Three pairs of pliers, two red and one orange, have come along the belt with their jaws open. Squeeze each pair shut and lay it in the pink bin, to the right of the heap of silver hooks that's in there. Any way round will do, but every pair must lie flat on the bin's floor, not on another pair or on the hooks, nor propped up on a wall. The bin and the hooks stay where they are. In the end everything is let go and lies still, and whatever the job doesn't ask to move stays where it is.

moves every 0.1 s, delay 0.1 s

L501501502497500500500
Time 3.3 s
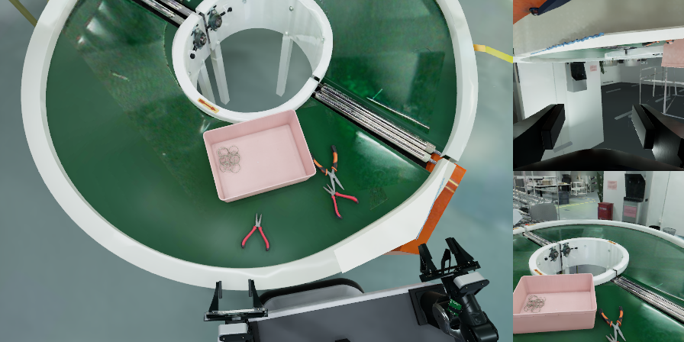C575 R628720266478517596403493478071 L487716238493507600401492494071

L501503504494501499500
L503506510488502499500
L505506514484503498500
L506502518482503497500
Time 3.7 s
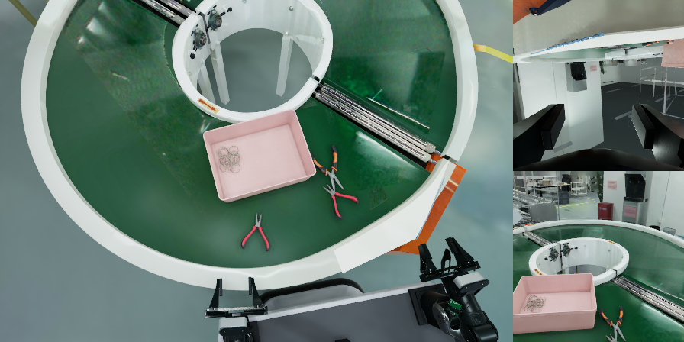C575 R628720266478517596403493478071 L487721239493519598400492495071

L507493521483503497500
L508484527486504497500
L509482530487504496500
L509484533487504496500
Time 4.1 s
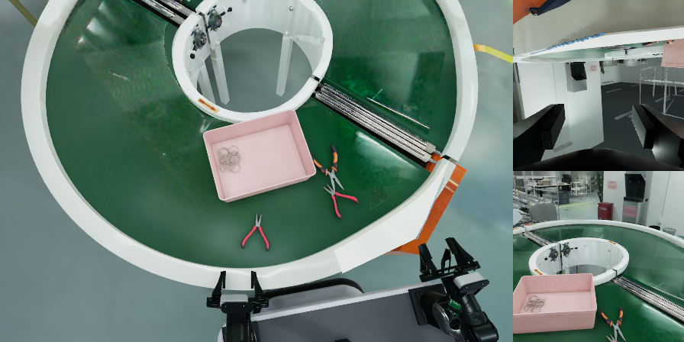C575 R628720266478517596403493478071 L489730243497549587400493501071

L509486534487504496500
L507488535488503496500
L506488534489503496500
L504486529493502497500
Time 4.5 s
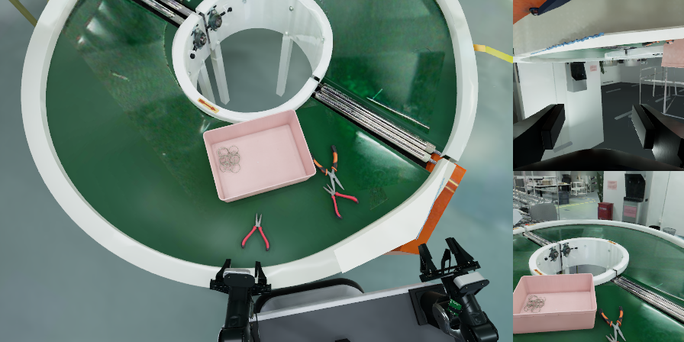C575 R628720266478517596403493478071 L492733250504570572400498507071

L504485526496502497500
L504484524498501497500
L503483523499501497500
L503483522500500498500
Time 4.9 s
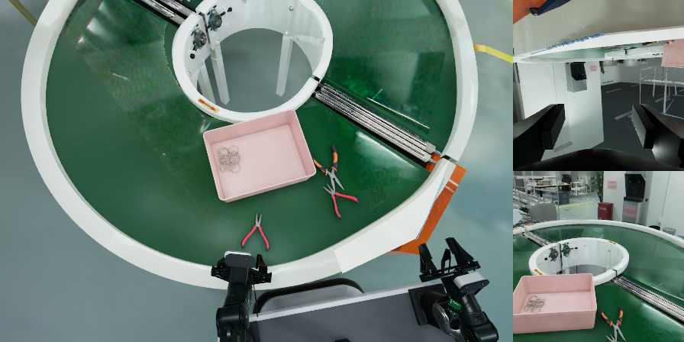C575 R628720266478517596403493478071 L493736254507580560401502510071

L503483520501500498500
L502483519502500497500
L503483519501501498500
L503482518502501498500
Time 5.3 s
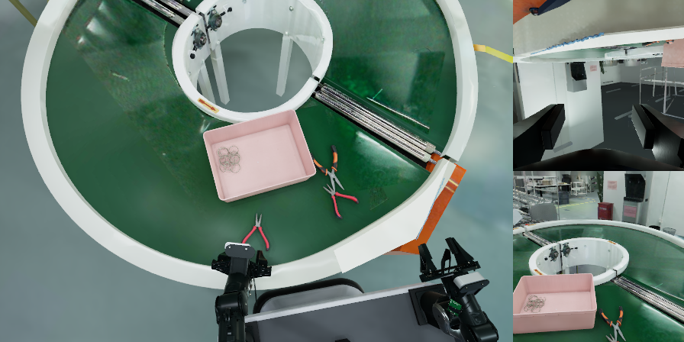C575 R628720266478517596403493478071 L493738257509584554401504511071

L503480516504500498500
L502479514506499498500
L501479513507499498500
L501479513507499498500
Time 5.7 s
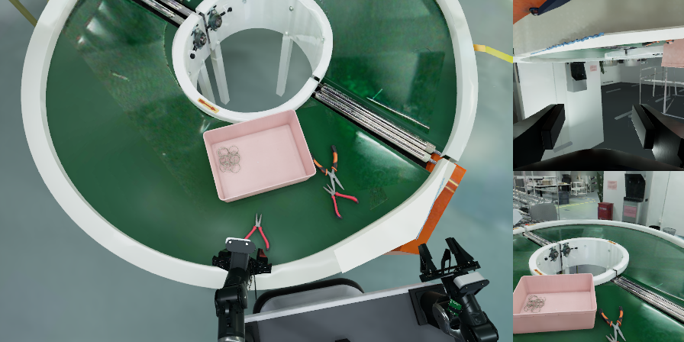C575 R628720266478517596403493478071 L494738258510586551401505512071

L502479513507499498500
L502482510506499499500
L501487506504499499500
L500492503
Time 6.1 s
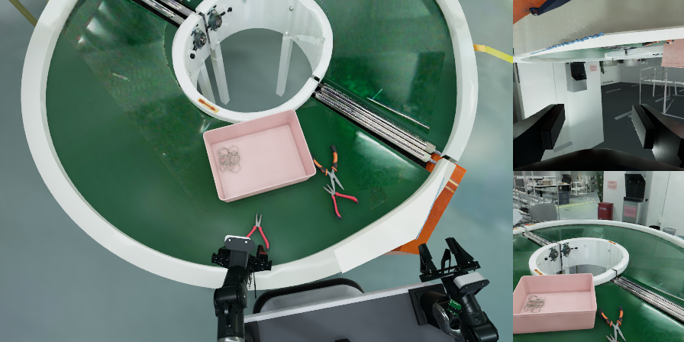C575 R628720266478517596403493478071 L494735261511583554401505511071

L500496501
hold
hold
hold
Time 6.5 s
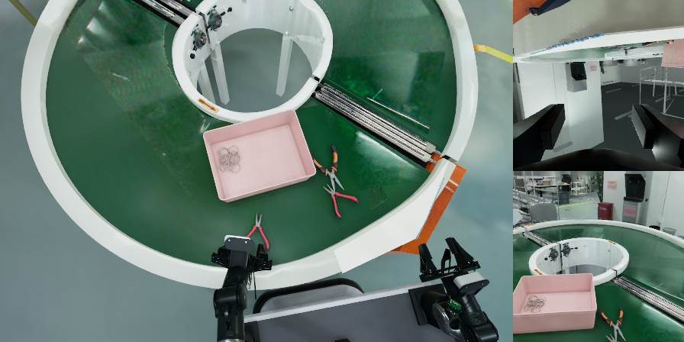C575 R628720266478517596403493478071 L494733261511582556401505511071

hold
L503502504498500500500
L506504509495501500500
L512507517490502501500
L516511521485502502500
L517515522484501503500
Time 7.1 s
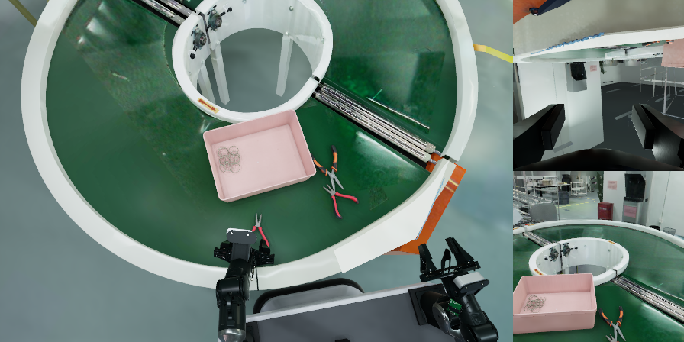C575 R628720266478517596403493478071 L496734265512585551401507510071

L516518521484501504500
L511523513488501504500
L506526506492501504500
L502525500496501503500
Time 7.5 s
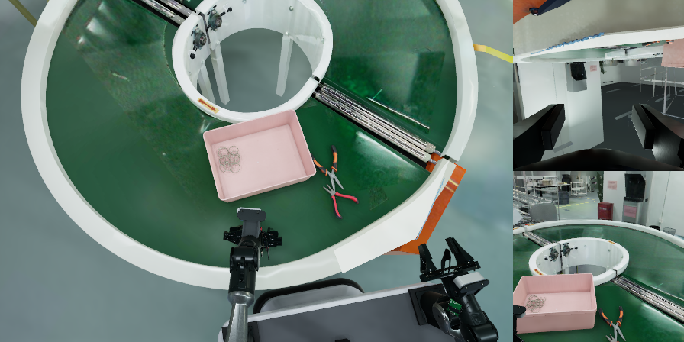C575 R628720266478517596403493478071 L501740273510592537401507509071

L500521500499502503500
L499518498500502502500
L499517497499502502500
L499516496499502502500
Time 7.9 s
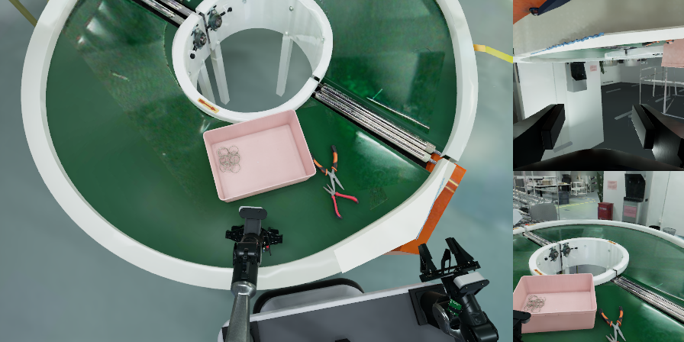C575 R628720266478517596403493478071 L502746274509593535401506508071

L500515496
L500511495499502502500
L500511493498502502500
L500511491497503502500
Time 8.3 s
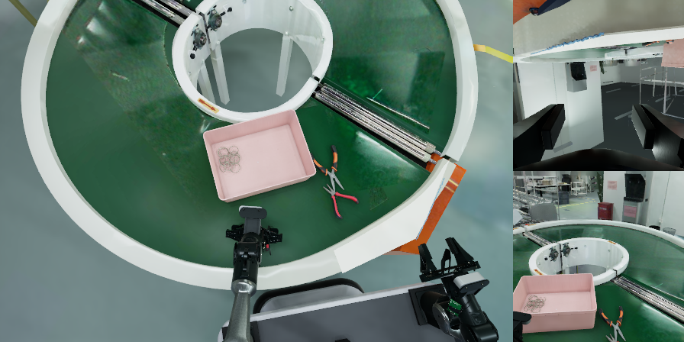C575 R628720266478517596403493478071 L502747275509592537400506508071

L500511491497503502500
L500511491497503502500
L500511491497502502500
L500510491497502502500
L500510491497502502500
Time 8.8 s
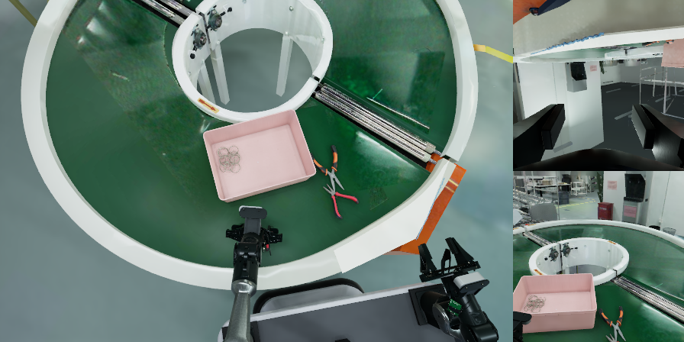C575 R628720266478517596403493478071 L502747275508592538400506508071

L500510491497502502500
L500510491497502501500
L500510491497502501500
L500510491496502501500
L500510491496501501500
